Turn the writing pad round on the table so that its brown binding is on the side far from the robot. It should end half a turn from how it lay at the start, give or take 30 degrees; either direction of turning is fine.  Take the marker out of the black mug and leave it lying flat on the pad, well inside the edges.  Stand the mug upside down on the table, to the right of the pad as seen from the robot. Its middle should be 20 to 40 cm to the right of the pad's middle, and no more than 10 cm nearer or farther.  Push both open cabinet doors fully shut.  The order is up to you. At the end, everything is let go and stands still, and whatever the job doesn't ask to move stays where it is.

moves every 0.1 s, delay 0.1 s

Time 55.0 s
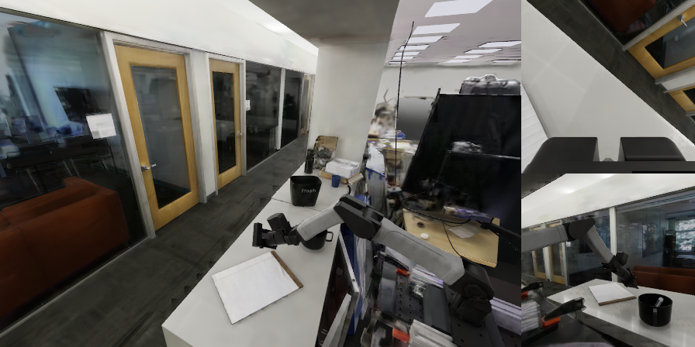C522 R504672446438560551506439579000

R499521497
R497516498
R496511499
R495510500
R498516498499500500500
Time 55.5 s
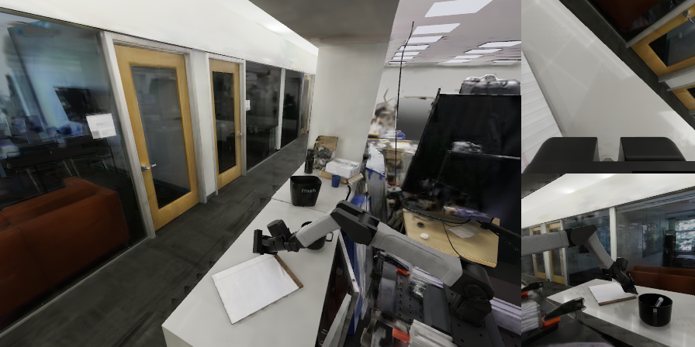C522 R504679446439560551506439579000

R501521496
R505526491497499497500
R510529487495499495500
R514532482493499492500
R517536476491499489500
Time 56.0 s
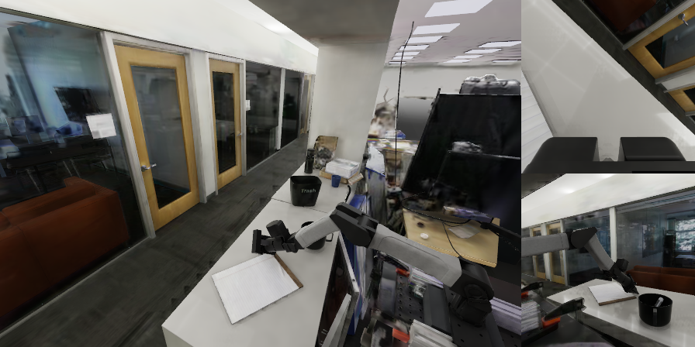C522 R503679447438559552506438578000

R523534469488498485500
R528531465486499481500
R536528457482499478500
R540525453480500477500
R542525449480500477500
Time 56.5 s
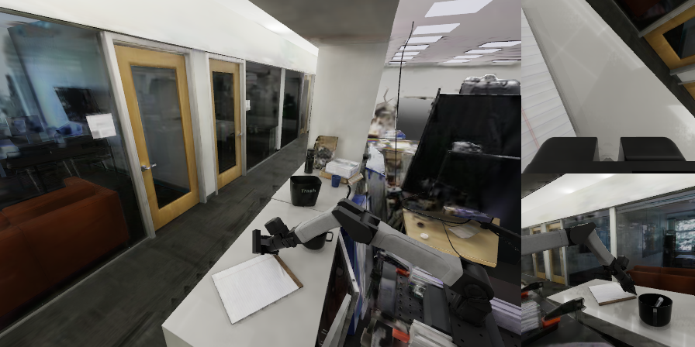C522 R510679441450575544495447584000

R540525448481500478500
R539527445482500478500
R539529442481499478500
R530526450484499484500
R528523449487499489500
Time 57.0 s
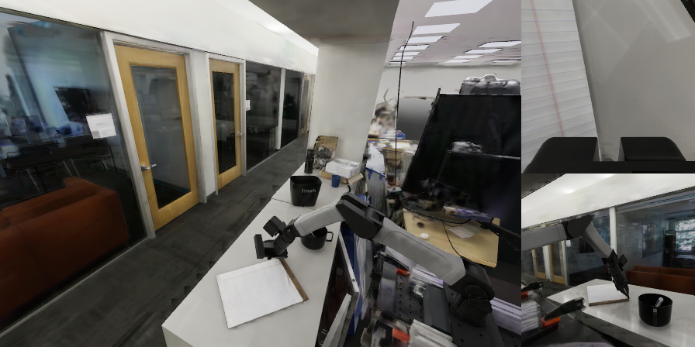C522 R521680431470590533483462591000

R531521444487499491500
R526507450488499493500
R515494461490499496500
R508473472491500498500
R502453481493500500500
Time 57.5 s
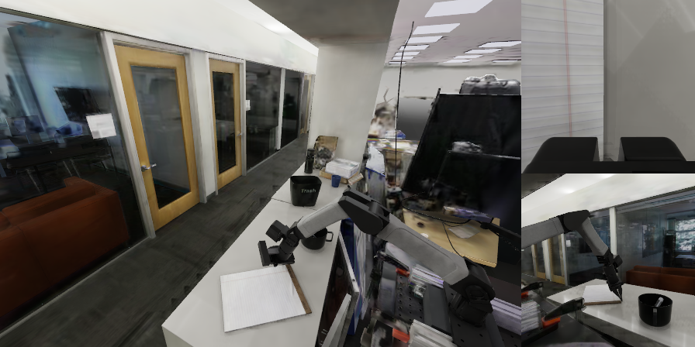C522 R529680421480595525479471593000

R493433491496501503500
R485418499500501507500
R481433502501501509500
R480455503502500509500
R485475500501500507500
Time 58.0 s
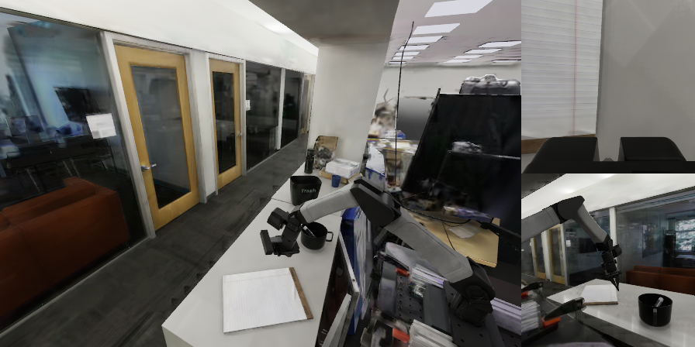C522 R529662420481595523480474594000

R492486496499500504500
R500500500500500500500
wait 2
R498500497
R498500497
R498500498
R499500498
hold
R501504494498489498540
R504508490496478496540
R506512486494469494540
R509514482493465492532
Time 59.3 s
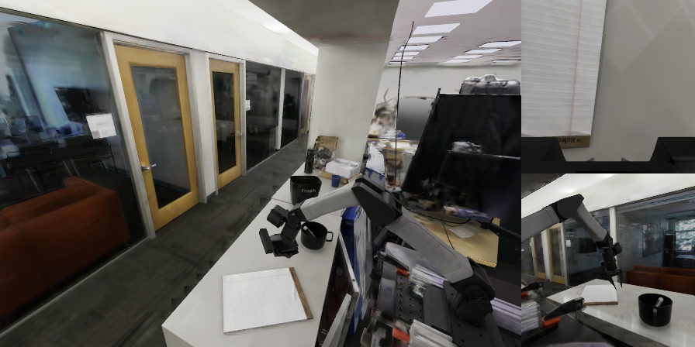C522 R530664419480596518466476591047

R508513481492463492515
R508513481492462493507
R507514481492461493500
R509516481492461493500
R509518481492461493500
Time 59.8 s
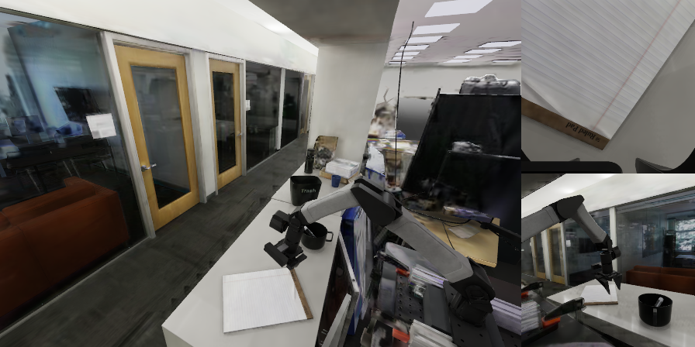C522 R531666413485599501428489568062

R510521481492461493500
R509518485494471495500
R505512490496482497500
R503507494497491499500
R504506494498495499500
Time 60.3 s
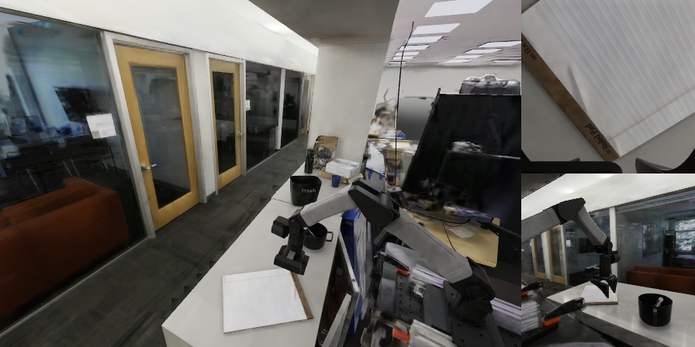C522 R532670410491599492409495542062

R505506495498497499500
R506506494498499498500
R506505494498499498500
R505504496
R504504497
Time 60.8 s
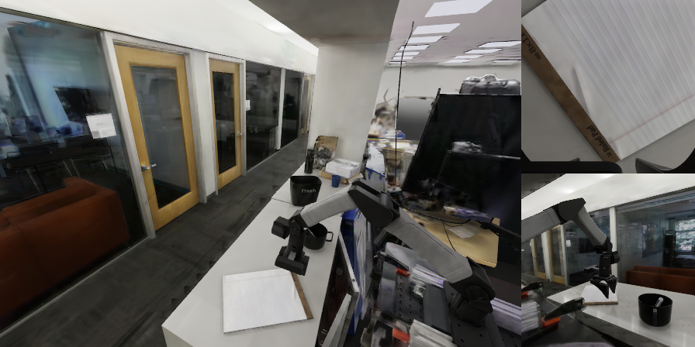C522 R533671409492599490408496540062

R502502498
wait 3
R502505502
R505512504
R505517503
R504520503
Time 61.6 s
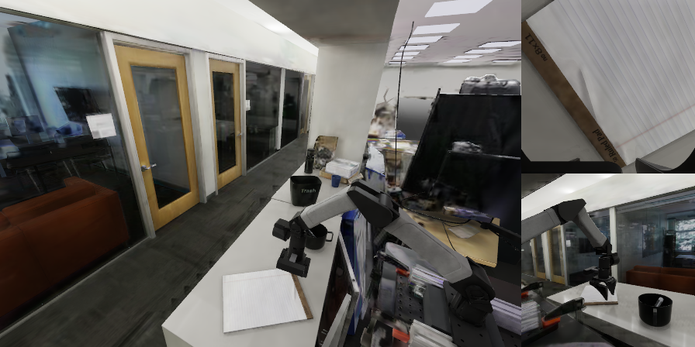C522 R535674407493599489408498539062

R502518504
R501516505
R502514504500501500500
R503513503
R504517503499503499500
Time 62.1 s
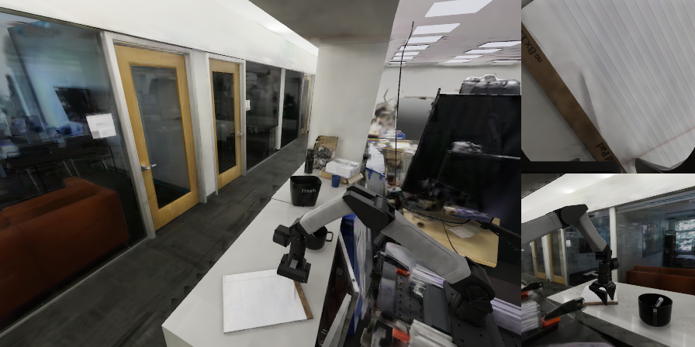C522 R535679407494599489408499539062

R506519502499504498500
R507521501499509498492
R508523499499513498492
R511523498498517497493
R515525496498519495500
R515525497499520495492
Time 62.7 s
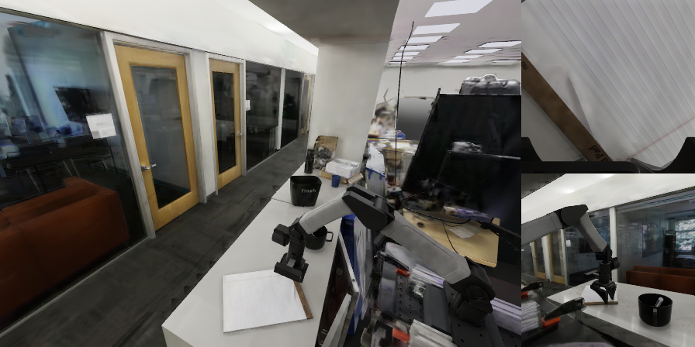C522 R534679407490599489412497548051

R515524497499522495493
R514524491498522494494
R514524486496522494500
R512524479496525494500
R511524474495528493500
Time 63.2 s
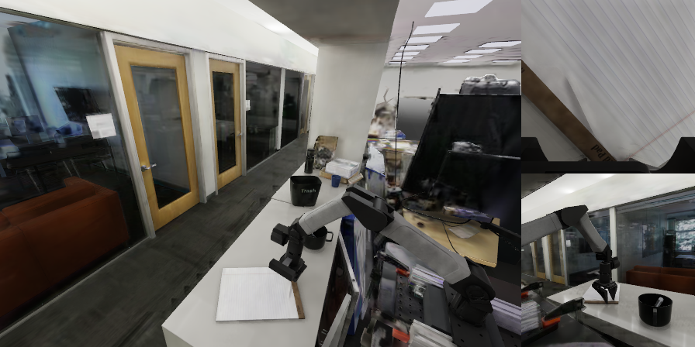C522 R533679408488599493423495564046

R509523467493531493500
R507522462492532494500
R505521458491532495500
R504521456491532495500
R504521455491533495500
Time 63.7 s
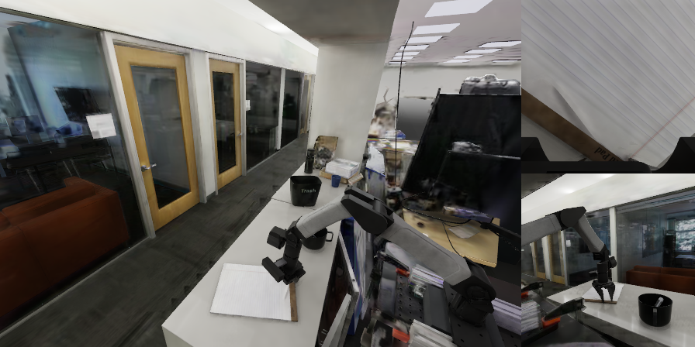C522 R532679403490599498447496585045

R504521456491533496500
R504519457491533496500
R505520458492534496500
R504521457492533496500
R503520455492532497500
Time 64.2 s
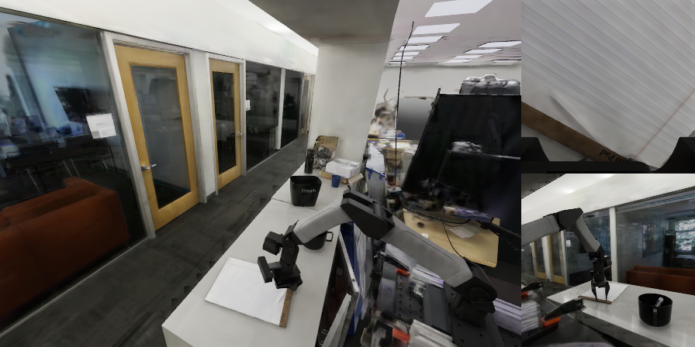C522 R531679395491600503479496598045

R502519454492532497500
R502519454491532497500
R502519453491532498500
R502517453491531498500
R501516452491531498500
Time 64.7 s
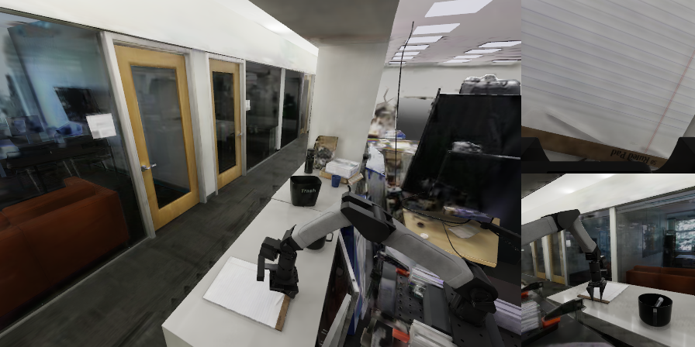C522 R531679388494600508514493599045

R501515452491531498500
R500514452492531498500
R500514454493531498500
R499512455493531499500
R499513457494530499500
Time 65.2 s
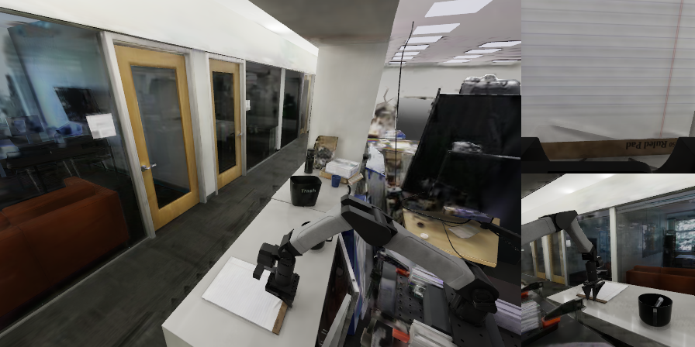C522 R530680379497600509544493589043

R495507456495533500500
R495507454495537499500
R493506450494533500500
R489505446493530502500
R488505442492528502500
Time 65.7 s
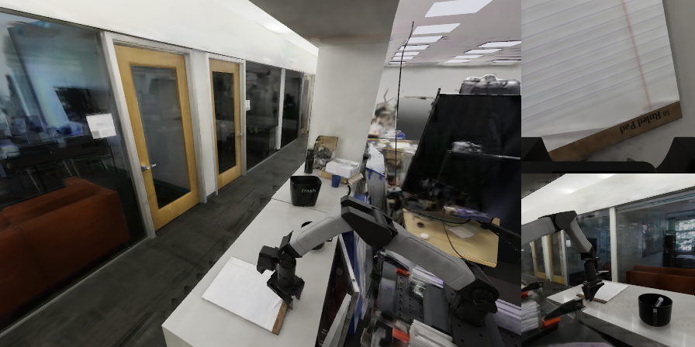C522 R531679376505599516574486565041

R489507442491528502500
R485506436491532503500
R485506437492537503500
R485507441492532503500
R491509454494531501500
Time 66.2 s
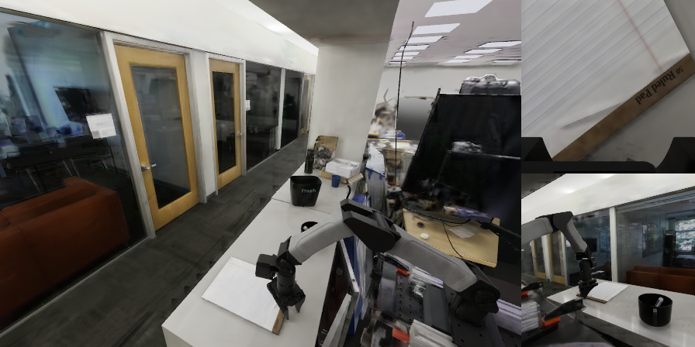C522 R527679365507599514590488542042

R492509460495533501500
R491509460496538501500
R481493466497525506516
R468477473498514512516
R468459474497507513511
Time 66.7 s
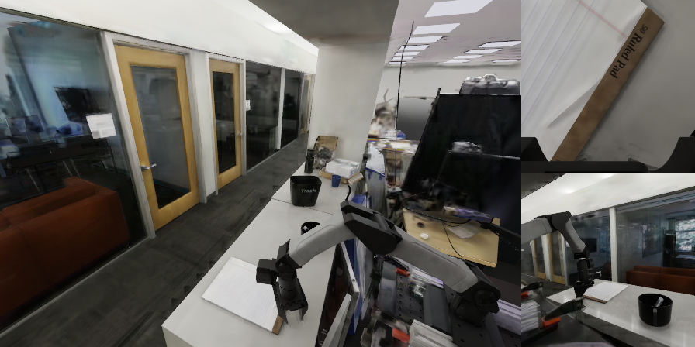C522 R528679362514598514598485510057

R470444477497503512500
R477428490499503510500
R477423500501503510500
R479425503501502510500
R479429504502502509500
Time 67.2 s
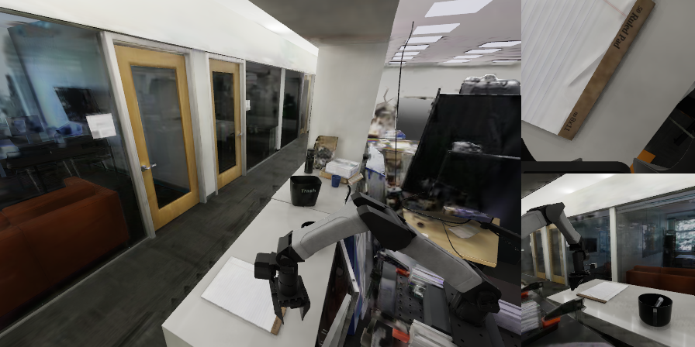C522 R525662355511599510599488509057

R478445504502502510500
R476461504502502511500
R479472504502502510500
R482478503502501508500
R500500500500500500500
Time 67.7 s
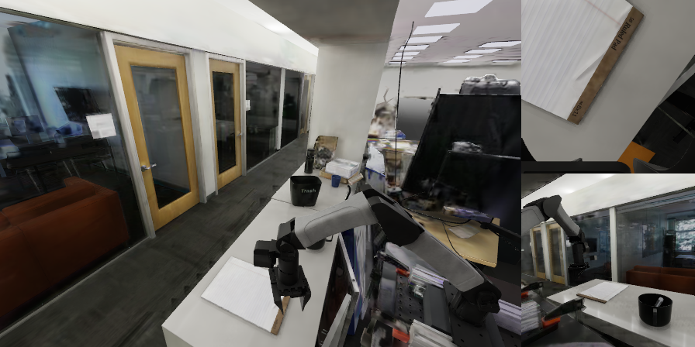C522 R524655355510599510599489509057

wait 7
R500500508500487501505
R502501517500475501505
R504502524500465501500
R504503530500460501500
R506504532500458500500
R507505531500456500500
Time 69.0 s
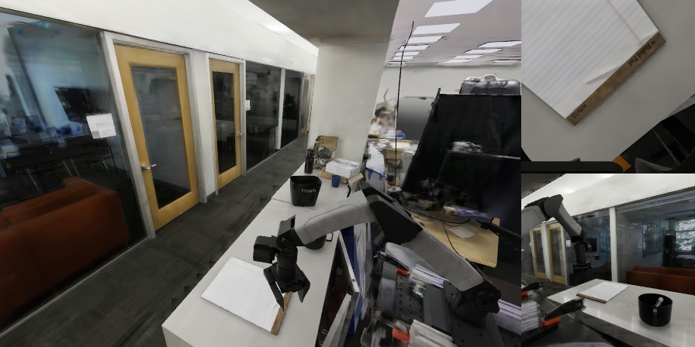C522 R525655362504599511589492545061

R507506530500456500500
R508506530500455499500
R508505530500455499500
R506505530499455500500
R507506530499455500500
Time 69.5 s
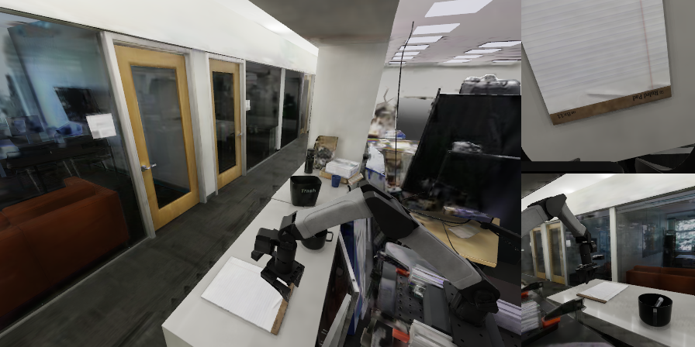C522 R526657372496599510554494584061

R506505530499455500500
R506505529500455500500
R504504530500455501500
R504504530500455501500
R503503530499455502500
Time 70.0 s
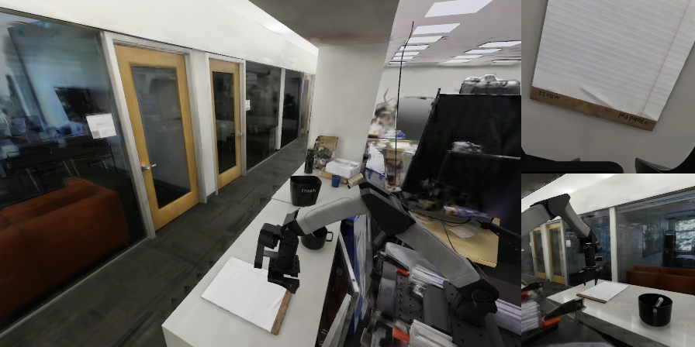C522 R529659383492600504503497600061

R502505531499454502500
R502508530500454503500
R500527525500462503500
R500544519500470501500
R501538510500481500500
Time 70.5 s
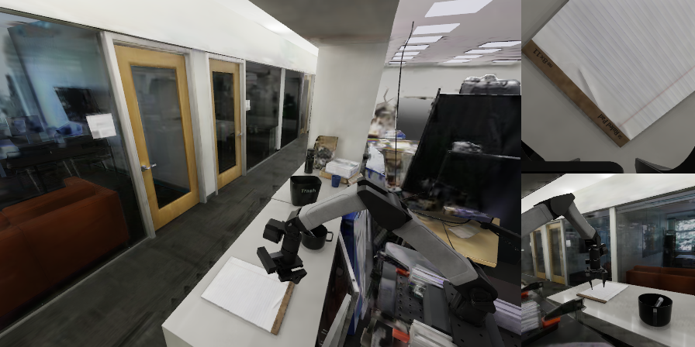C522 R529665393488599498456497590061

R504523504499489499500
R499504504500494501500
R494496506501497503500
R495496507501499503500
R495496507
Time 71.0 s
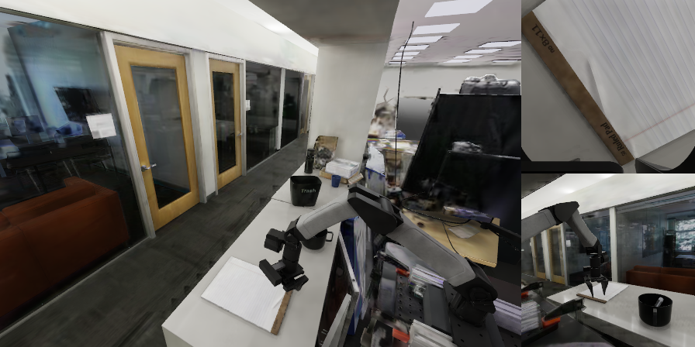C522 R531672393491599495447500585061

R497496506
R497496504
R497497503
R497496501
R497497501
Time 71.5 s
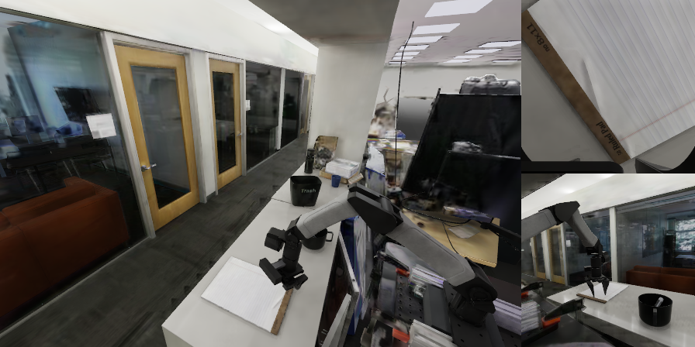C522 R531672394490599495447499585061

R497497501
R497497501
R497497501
R498497501
R498497501
R498497501
R498497501
R498497501
R498497501
R498497501
R498497501
R498497501
R498497501
R498497501
R495502497
R492509494
R493515494
R498522494
R504529491499500496500
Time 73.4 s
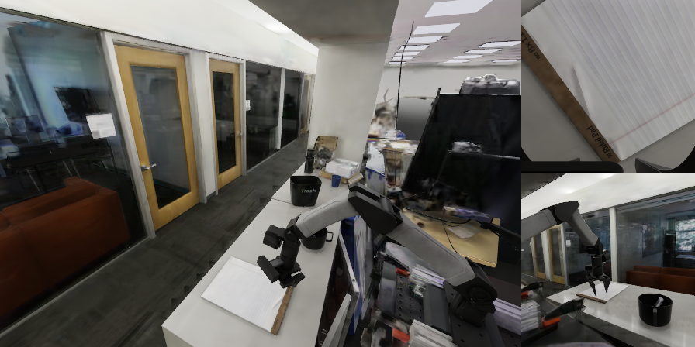C522 R527671396485599497447494585061

R509536489498500495500
R513540487497500493500
R517541485496500492500
R517539485496502491500
R516537486497503492500
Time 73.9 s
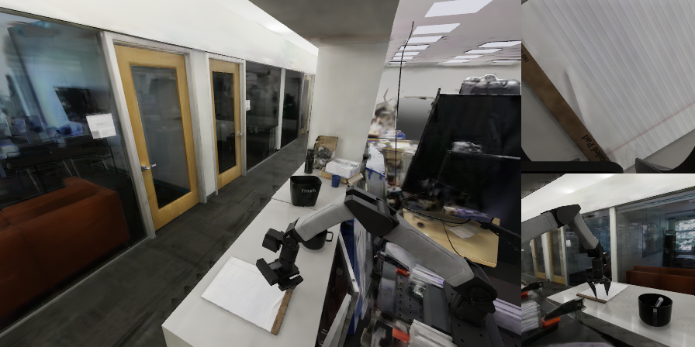C522 R527677396486599497448495585061

R515535486497508493493
R516535486497511493493
R515535487498514493491
R515536488498516493500
R516536486498517493491
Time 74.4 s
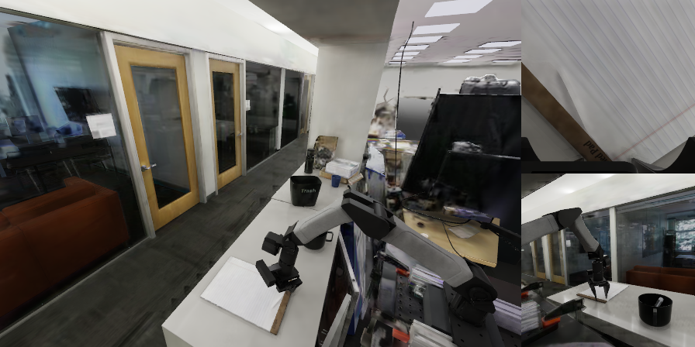C522 R527679395486599498459496591048

R517537486498517492500
R518537481497517492500
R517537477496517492500
R517537470495519492500
R516537464494522492500
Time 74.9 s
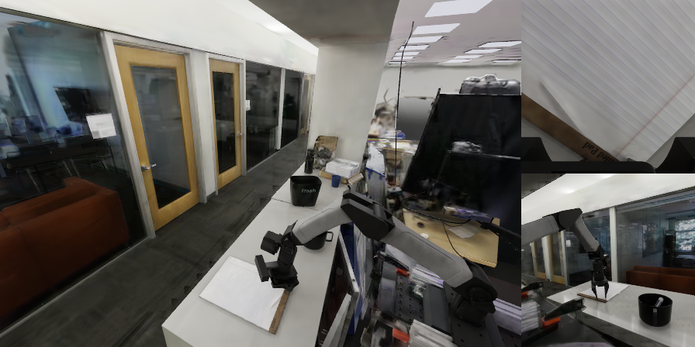C522 R528678395486599502479495598043

R515538457493524492500
R515538451492526492500
R516539448491526492500
R518539447491527491500
R521536447491527491500
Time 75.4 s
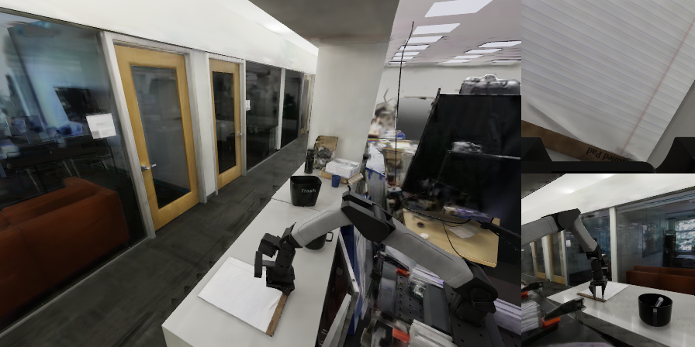C522 R526678390486599507510495599042

R522536447491528491500
R524536448492527490500
R525535447492528489500
R526533446492527489500
R526532446492527489500
